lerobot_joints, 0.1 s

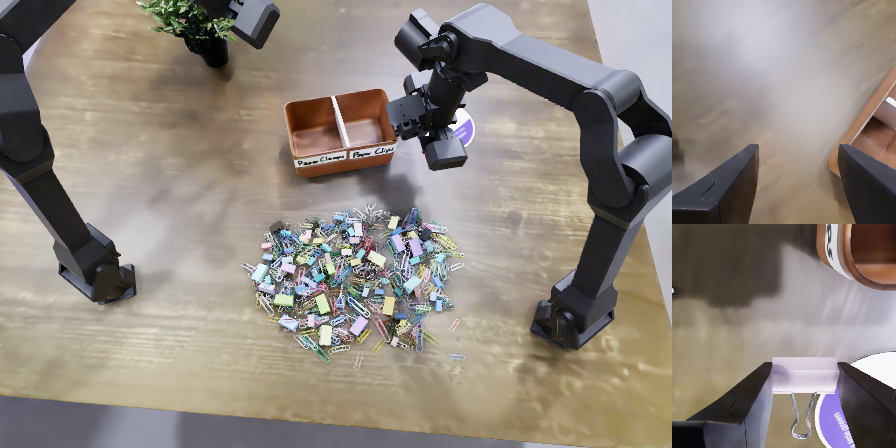R joints -28 117 99 -71 0 -66, 305 -152 92, 1 2 -100, 96 27 2, 29. L joints 40 109 116 -65 4 6, 404 167 248, 43 -31 -85, -59 -81 0, 38. Camera -108 -23 678, 37 4 -93, 9 -100 0
{"right_j1.pos": -28.4, "right_j2.pos": 116.6, "right_j3.pos": 99.1, "right_j4.pos": -71.4, "right_j5.pos": -0.3, "right_j6.pos": -66.4, "right_grip.pos": 33, "left_j1.pos": 40.0, "left_j2.pos": 108.7, "left_j3.pos": 116.0, "left_j4.pos": -65.4, "left_j5.pos": 3.7, "left_j6.pos": 6.1, "left_grip.pos": 44}

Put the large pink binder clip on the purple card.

{"right_j1.pos": -37.6, "right_j2.pos": 125.7, "right_j3.pos": 107.9, "right_j4.pos": -71.4, "right_j5.pos": -0.3, "right_j6.pos": -68.2, "right_grip.pos": 27, "left_j1.pos": 40.0, "left_j2.pos": 108.7, "left_j3.pos": 116.0, "left_j4.pos": -65.4, "left_j5.pos": 3.7, "left_j6.pos": 6.1, "left_grip.pos": 45}
